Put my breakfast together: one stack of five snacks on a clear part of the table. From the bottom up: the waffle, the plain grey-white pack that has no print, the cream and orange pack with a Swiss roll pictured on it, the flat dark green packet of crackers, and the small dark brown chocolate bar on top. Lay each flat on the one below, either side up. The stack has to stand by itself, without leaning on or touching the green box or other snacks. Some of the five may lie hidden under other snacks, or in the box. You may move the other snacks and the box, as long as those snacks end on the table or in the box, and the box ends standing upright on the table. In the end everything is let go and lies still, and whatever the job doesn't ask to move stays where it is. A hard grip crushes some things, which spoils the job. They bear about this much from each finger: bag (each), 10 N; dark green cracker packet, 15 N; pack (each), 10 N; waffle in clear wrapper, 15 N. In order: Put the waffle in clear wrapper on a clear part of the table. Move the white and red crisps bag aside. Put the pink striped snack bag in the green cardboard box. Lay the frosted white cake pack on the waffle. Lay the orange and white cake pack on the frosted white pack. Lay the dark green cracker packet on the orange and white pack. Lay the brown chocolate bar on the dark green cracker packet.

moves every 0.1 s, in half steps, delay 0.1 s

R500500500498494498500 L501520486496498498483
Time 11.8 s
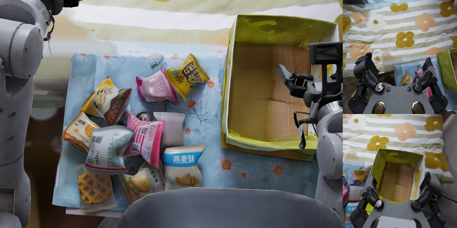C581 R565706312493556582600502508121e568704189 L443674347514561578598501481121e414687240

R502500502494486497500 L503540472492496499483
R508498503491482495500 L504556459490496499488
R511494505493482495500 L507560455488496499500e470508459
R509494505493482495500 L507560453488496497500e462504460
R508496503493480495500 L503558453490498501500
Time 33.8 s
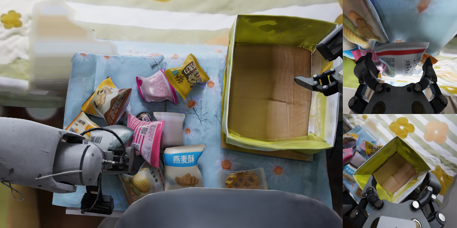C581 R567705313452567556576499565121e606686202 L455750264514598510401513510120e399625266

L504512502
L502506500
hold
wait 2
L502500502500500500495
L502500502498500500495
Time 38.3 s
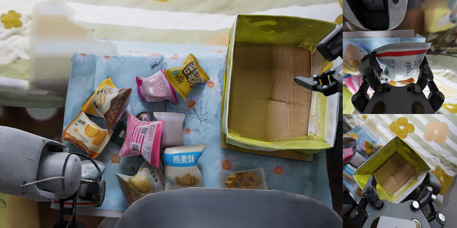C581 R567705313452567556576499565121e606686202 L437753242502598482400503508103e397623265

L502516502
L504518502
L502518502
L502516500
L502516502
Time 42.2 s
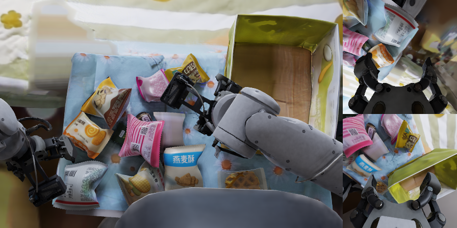C581 R512725291486595528550482585121e591679238 L424735259523595477413509452120e379609244

R438514484494488483500e446442578 L475476529492476499500
R436514485494488483500 L475476529492474497500
R436514483494488485500 L475478529492474497500
R434516481492488485500 L475478527492476497500
R433518479490488485500 L475478529490474497500
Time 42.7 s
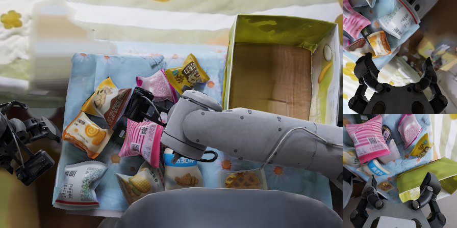C581 R497730286497598520540483590121e576668255 L418729266530592476425507434120e377608240

R436516481493488487500 L475478527490476499500
R436516481492488485500 L475478527490476499500
R435518479490488485500e405470518 L477478527490476497500
R440514482493490487500 L479480526492480497500
R459508490495494492500 L486486518494486499500
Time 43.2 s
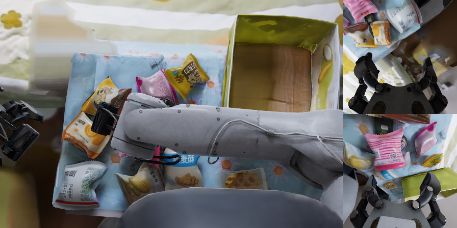C581 R482736280508599511529487595121e555661261 L412724273537589474441502420120e377608240

R471514489495494494500 L495494507496494500500
R477520488495496494500e458474504
R476520486495496494500e456468505
R484510504501496494500
R486510499
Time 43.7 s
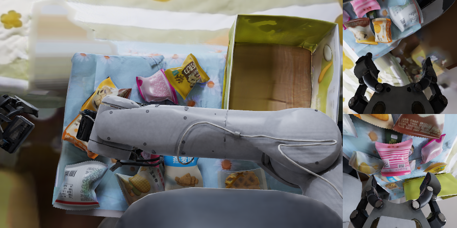C581 R475739278512599507525490596121e543657261 L411723274539589474444500417120e377608240

R487510495498498498500 Le507492507
R487512493496496498500e472476501 Le509492509
R487510493498498496500e470470503
R492504505504496496500
R492504501
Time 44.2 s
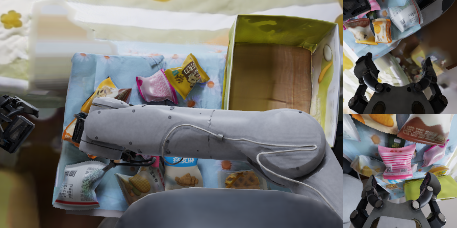C581 R472742276515599505523491597121e538654261 L411723274539588474444500417120e378607241

R496504500
Re492490501
Re492490501
R500498504
hold
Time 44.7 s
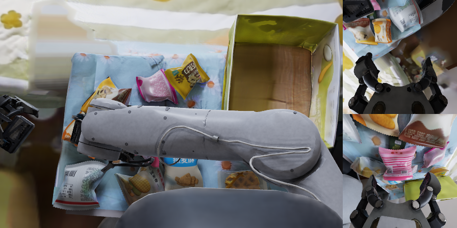C581 R471743276515599506522491597121e536653261 L411723274539588474444500417120e378607241

hold
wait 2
R500512500
R502524500498500500500
R504540500
R504546500
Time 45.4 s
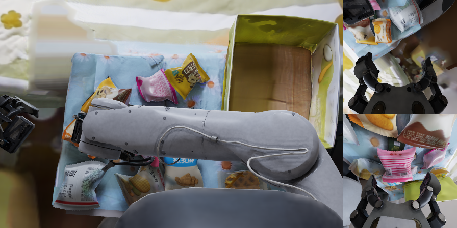C581 R472745277514599506523491597121e535654260 L411723274539588474444500417120e378607241

R504534496
R501528494
R500528498
R502528498498500500500
R502518496
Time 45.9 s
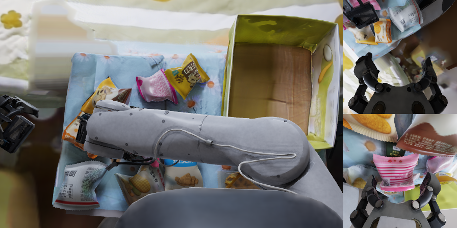C581 R472753277514599505523491597121e534658258 L411723274539588474444500417120e378607241

R502514496
R502514496
R502516498
R502518498
R502518498
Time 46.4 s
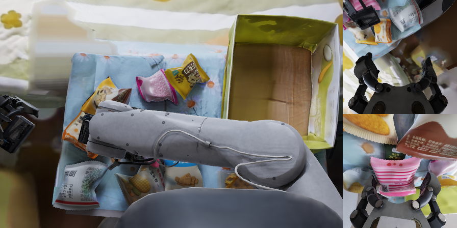C581 R472757277514599505523492597121e533660257 L411723274539588474444500417120e378607241

R502514496
R500508496
R500504496
hold
hold
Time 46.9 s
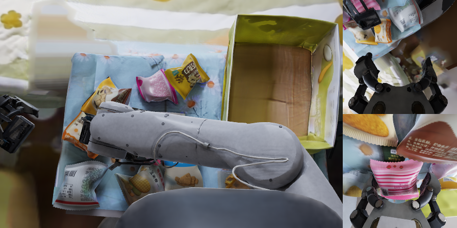C581 R473759277514599505523492597121e533661256 L411723274539588474444500417120e378607241

hold
R500502498500498500495
R500502498500500500495
R500500500500500500494
R500500500500500500494
R500500500500500500494
R500500500500500500494
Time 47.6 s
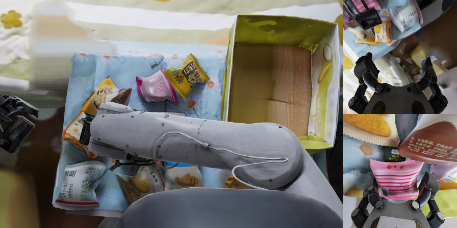C581 R473759277514599505523492597113e533662256 L411723274539588474444500417120e378607241

R500500500500500500494
R500500500500500500495
R500500500500500500495
R502492500500500500507
R502486500
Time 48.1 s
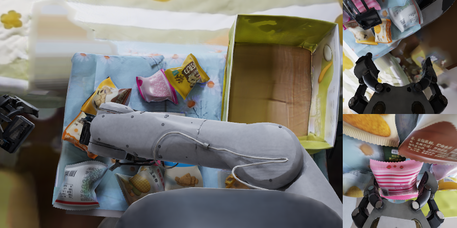C581 R473759277514599505522492597112e533661256 L411723274539588474444500417120e378607241

R504476504
R504468504
R506458503
R506452503
R507448505
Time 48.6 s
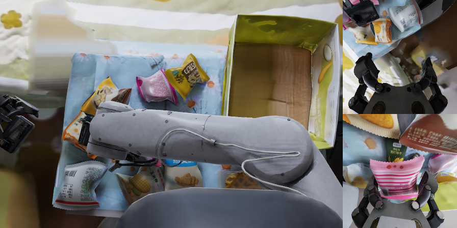C581 R473752276514599504522492597112e536658259 L411723274539588474444500417120e378607241

R507446505
R505464506
R503486506
R502498502
hold
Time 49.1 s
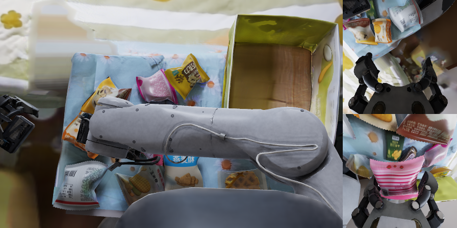C581 R474744277514599505522492597112e539653262 L411723274539588474444500417120e378607241

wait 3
R500474502500502502500
R500452502500504502500
R509422507505512506500
R517404508507518507500e543430524
R546414521509520509500e569424523
R572434537511522509500
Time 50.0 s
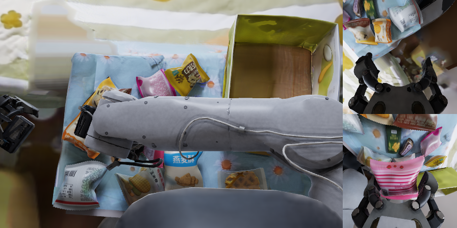C581 R477729277511599505533491594112e546644265 L411723274539588474444500417120e378607241

R584466535507520507500
R576484530505516508500
R569494525505514506500e570466497
R569498527505512506500e566464493
R576498530506512503500
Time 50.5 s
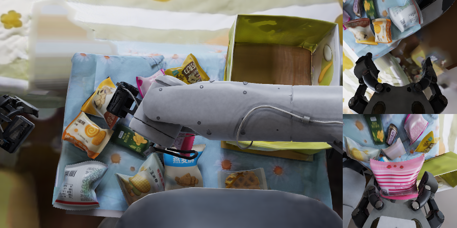C581 R494722284505599509547489588112e566636266 L411723274539588474444500417120e378607241

R573500526503514506500
R571500525503514506500
R573500526503514506500
R569500525503512506500
R571500525505512506500
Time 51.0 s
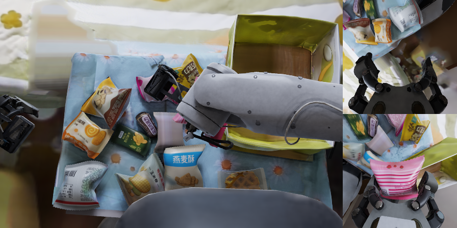C581 R512722290502599512557489582112e583633262 L411723274539588474444500417120e378607241

R573500524505512506500
R571502523503512506500
R571502523503514506500
R571500525503514506500
R571500525503512506500
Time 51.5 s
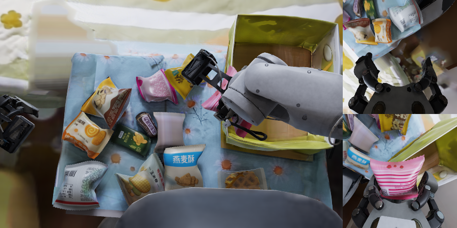C581 R528722296498599515566490575112e597633254 L411723274539588474444500417120e378607241

R571500525503514506500
R573502524503514506500
R569502523503514506500
R569512523503516506500
R569522525503516508500
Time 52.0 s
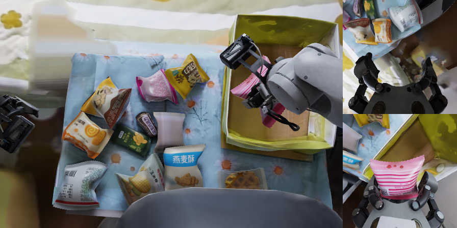C581 R543722301495598517573492568112e607633246 L411723274539588474444500417120e378607241

R567526521501516508500e530526465
R554544512501516508500e521536472
R539562510501518508500
R533568505499516508500
R520570502499514508500
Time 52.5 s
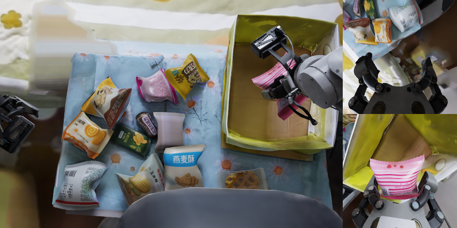C581 R558731307490597521583497556112e613639239 L411723274539588474444500417120e378607241

R510576497499514506500
R503578494499512506500
R499570492499508506500
R501560494498506504500
R497548494498504502500e492534499
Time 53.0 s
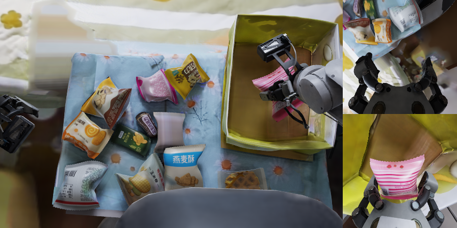C581 R560747308486596523589502546112e612647239 L411723274539588474444500417120e378607241

R497540494500504502500e494532497
R495526494
R500522496
R498518502
R498520500
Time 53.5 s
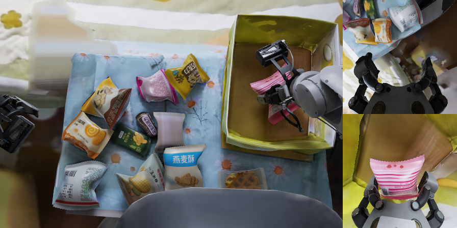C581 R560754307486596523590502544112e611652239 L411723274539588474444500417120e378607241

R496518498
R498518496
R498518496
R498518496
R498512498
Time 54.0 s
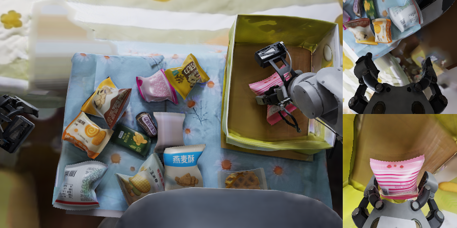C581 R560758308486596523590502544111e610653240 L411723274539588474444500417120e378607241

R498506498
R498504498
R498504498
R498504498
R498504498
R500502498
hold
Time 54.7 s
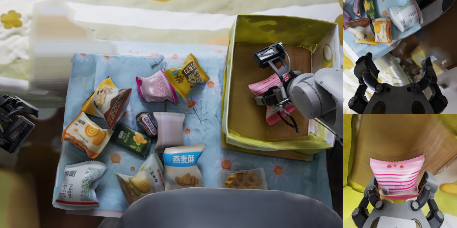C581 R560759307486596523590503544111e609654240 L411723274539588474444500417120e378607241

hold
hold
R500500500500500500514
R500500498500500500510
R500500500500500500507
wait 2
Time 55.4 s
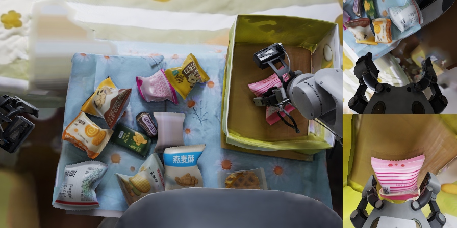C581 R560759307486596523590503544120e609654240 L411723274539588474444500417120e378607241

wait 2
R500476500
R500452500
R500416504498504502500
R501394506498506504500
R499384510498508504500
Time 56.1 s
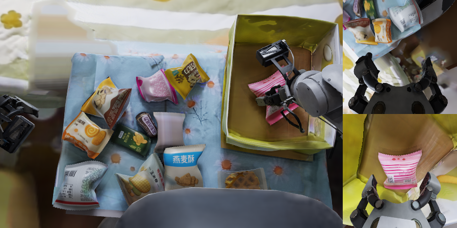C581 R560749306485597520590504543120e612650238 L411723274539588474444500417120e378607241

R499384508496510504500
R478390500497512506500e515480486
R461396494497512506500e507488491
R440432482495510507500
R433460479495508507500
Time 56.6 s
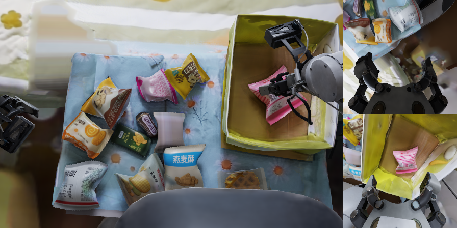C581 R555724305483597517594510533120e616643235 L411723274539588474444500417120e378607241

R433474477496506504500
R431484477496504504500
R427492476496504504500
R429496473496504504500
R427498472496504502500
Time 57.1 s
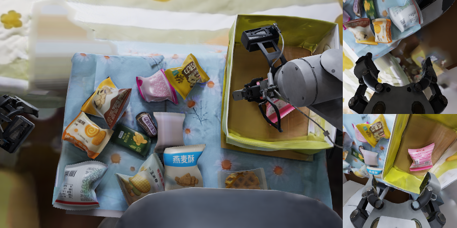C581 R539719299481597514595515526120e612644240 L411723274539588474444500417120e378607241

R427498472494504503500
R425498472494504505500e469528525
R427498474496504504500e466532524
R424500470494504505500
R426498470494504505500
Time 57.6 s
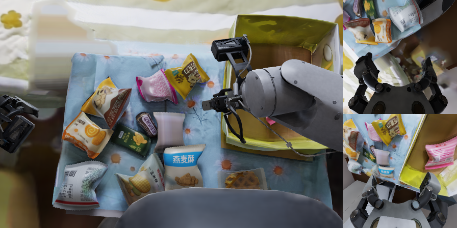C581 R522719292479597512596518520120e604648247 L411723274539588474444500417120e378607241

R427500472496504504500
R427502472496506504500
R435500475498504500500e444402556
R442512484498506498500e439430547
R444526484498506498500
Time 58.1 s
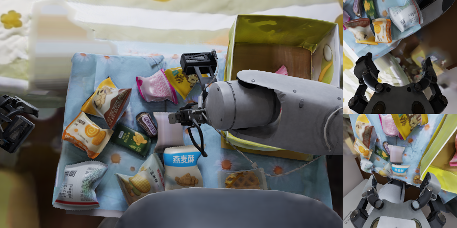C581 R504720285475597508596524513120e594642256 L411723274539588474444500417120e378607241

R448534481496506500500
R460550480494506501500
R474564487492508501500e467526512
R483566488492508503500e471520509
R489540495
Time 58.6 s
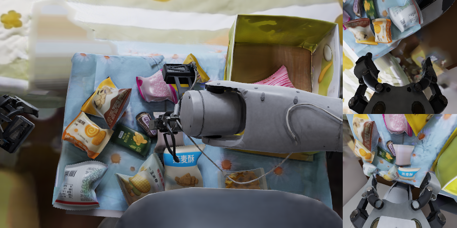C581 R494731282474597505597525505120e583643261 L411723274539588474444500417120e378607241

R496534496
R496534498498502500500
R498536498e479492508
R498528498e477482510
R502518504500500498500
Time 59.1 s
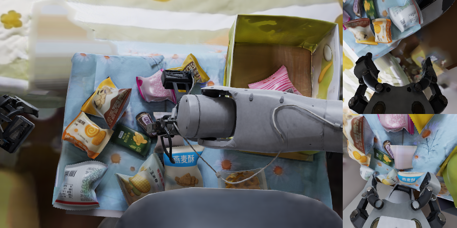C581 R493741281473596503596526503120e579646262 L411723274539588474444500417120e378607241

R500514504
R498514502
R498516498e483486508
R498516498e481480508
R500512504
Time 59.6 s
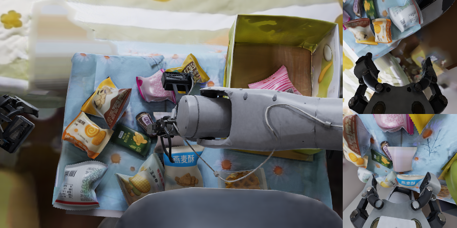C581 R493745281473596503596527502120e576644263 L411723274539588474444500417120e378607241

R500506504
hold
hold
hold
R498510504504502502477
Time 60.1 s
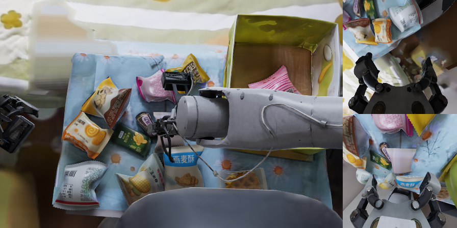C581 R493746281474597503597526502120e575643264 L411723274539588474444500417120e378607241

R497522508509502505477
R497538506509500505485
R499544508506500503500e488520499
R498530504e486508501
R498524502
